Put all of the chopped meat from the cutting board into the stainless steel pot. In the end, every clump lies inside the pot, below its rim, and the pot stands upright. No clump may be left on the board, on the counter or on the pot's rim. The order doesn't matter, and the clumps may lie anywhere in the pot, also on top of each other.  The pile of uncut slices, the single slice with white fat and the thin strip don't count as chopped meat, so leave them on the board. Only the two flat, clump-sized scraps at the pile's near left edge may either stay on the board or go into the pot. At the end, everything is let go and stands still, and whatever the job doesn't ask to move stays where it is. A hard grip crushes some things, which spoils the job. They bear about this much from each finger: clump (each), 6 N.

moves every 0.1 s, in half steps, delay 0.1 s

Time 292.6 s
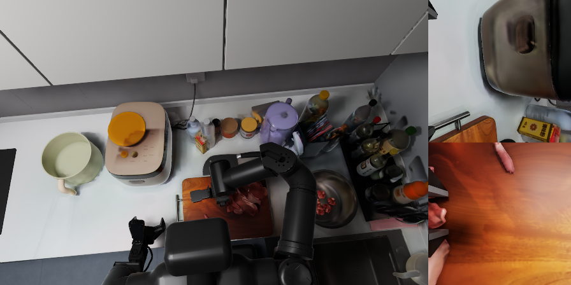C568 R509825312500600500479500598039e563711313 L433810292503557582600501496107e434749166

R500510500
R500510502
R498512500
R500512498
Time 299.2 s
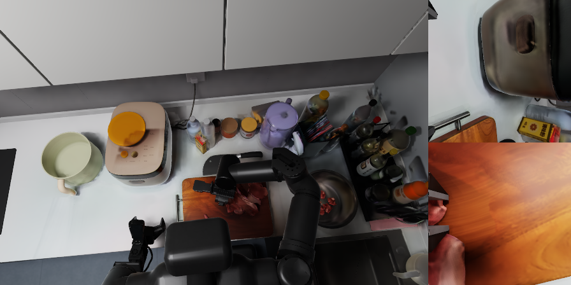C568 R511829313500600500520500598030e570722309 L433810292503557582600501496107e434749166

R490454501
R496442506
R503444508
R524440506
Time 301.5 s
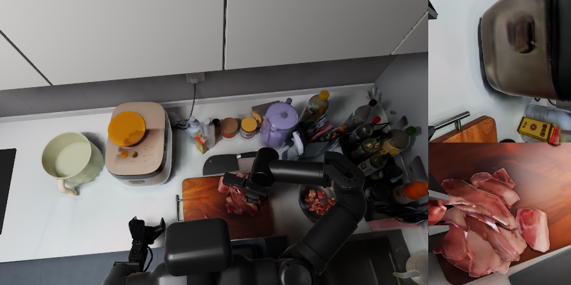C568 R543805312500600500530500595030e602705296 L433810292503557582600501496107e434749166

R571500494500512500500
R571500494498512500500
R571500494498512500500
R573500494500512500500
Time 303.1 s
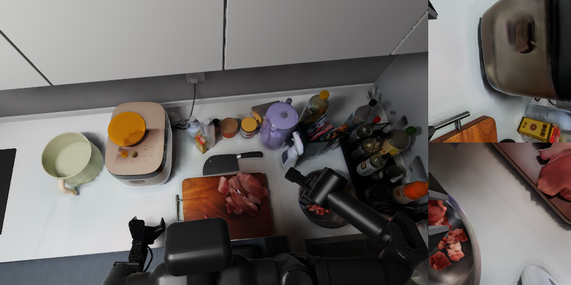C568 R600804309500600500559500581030e628707249 L433810292503557582600501496107e434749166

R569502491500512500500
R569502493498512500500
R573502494498512500500
R571500494500512500500
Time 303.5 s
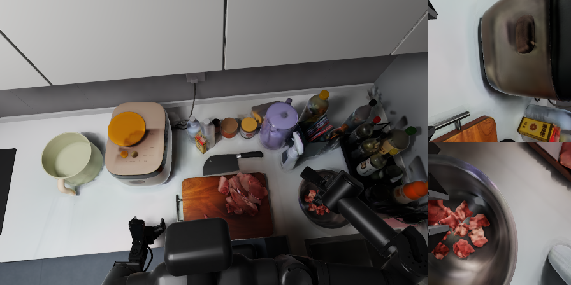C568 R614804308500600500565500576030e629708241 L433810292503557582600501496107e434749166

R569512491500510500500
R571522494500510500500
R567524491498510500500
R551542490498508500500
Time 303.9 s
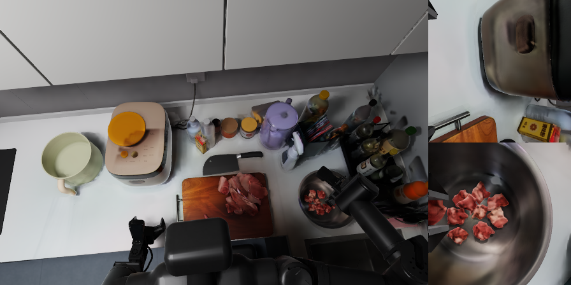C568 R628806308500600501570499571030e629708238 L433810292503557582600501496107e434749166

R539560493498508500500
R533562493496506500500
R524564496
R514570497
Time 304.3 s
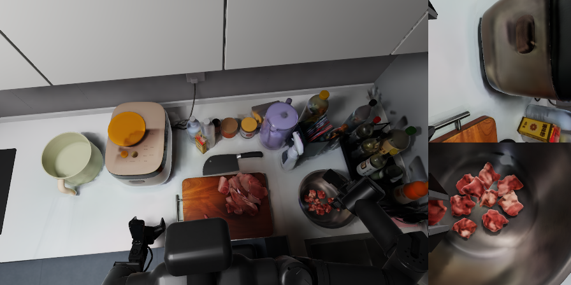C568 R636817307500600501574500567030e629709243 L433810292503557582600501496107e434749166

R510570495
R509550493
R507532491
R502516494498500500512
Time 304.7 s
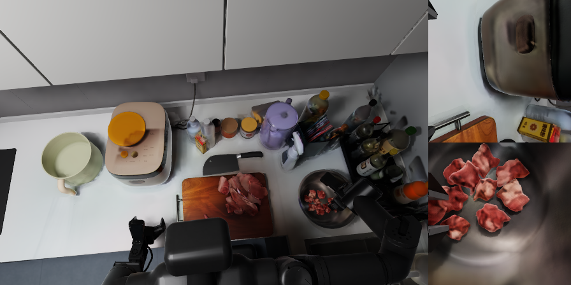C568 R637828307500600500574500567030e628709252 L433810292503557582600501496107e434749166

R502506494500500500512
R502502498500500500508
hold
hold
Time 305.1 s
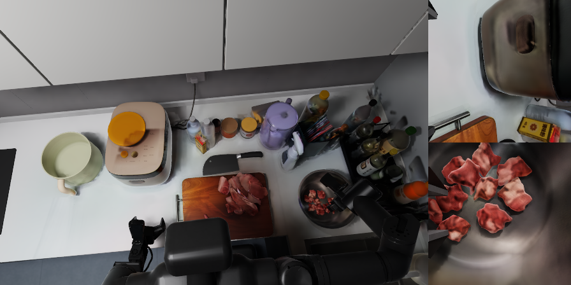C568 R638830307500600500574500567041e628709253 L433810292503557582600501496107e434749166

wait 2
R500480498
R500460500
R495428508
R491406509
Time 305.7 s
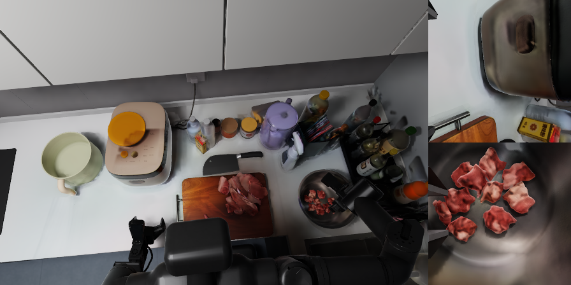C568 R638824305500600498574501568041e628709248 L433810292503557582600501496107e434749166

R477400512
R465404511
R475442510
R492482505
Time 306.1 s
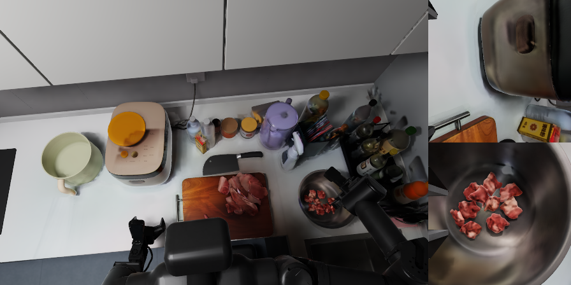C568 R634806306500600499574501567041e629709237 L433810292503557582600501496107e434749166

hold
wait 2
R503468492
R503438486
R503426486
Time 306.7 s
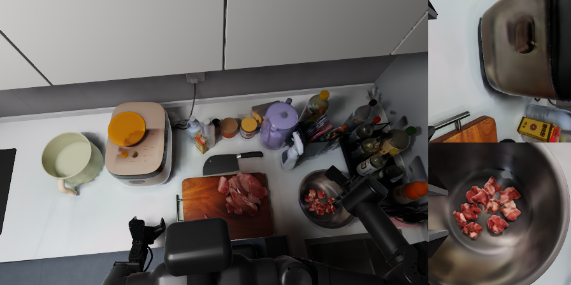C568 R633801305500600499574501567041e629708234 L433810292503557582600501496107e434749166

R503426484
R503456490
R502486498
hold
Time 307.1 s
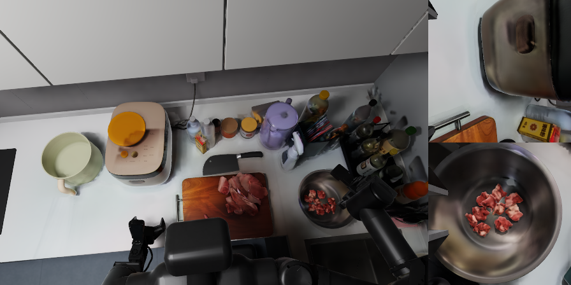C568 R634790303500600500574500567041e629706228 L433810292503557582600501496107e434749166

hold
hold
hold
hold
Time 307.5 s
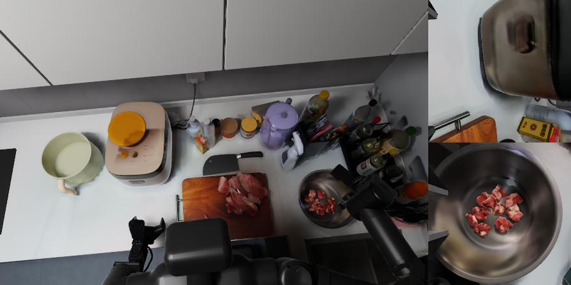C568 R634790303500600500574500567041e629706228 L433810292503557582600501496107e434749166

hold
hold
hold
hold
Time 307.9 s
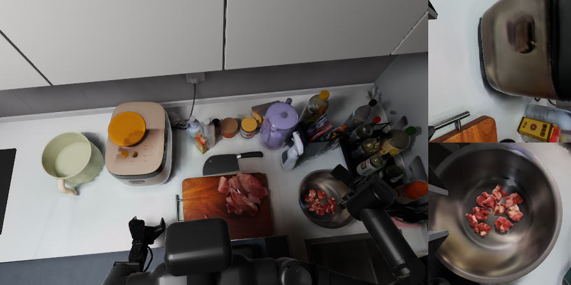C568 R634790303500600500574500567041e629706228 L433810292503557582600501496107e434749166

hold
hold
hold
hold
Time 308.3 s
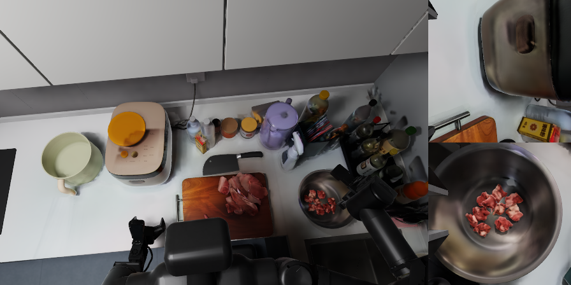C568 R634790303500600500574500567041e629706228 L433810292503557582600501496107e434749166

done
